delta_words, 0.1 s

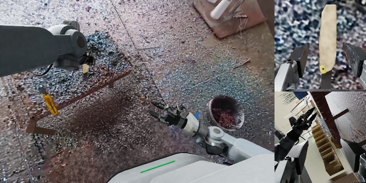R 156 591 139, -90 8 43, -13 89 -43, 53. L -144 600 330, -5 94 34, 99 1 11, 53. Camera 864, 15 93 33, 99 -16 0

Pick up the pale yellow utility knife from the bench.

R right 0 open 1 L right 1 away 2 tipaway 0 close 41
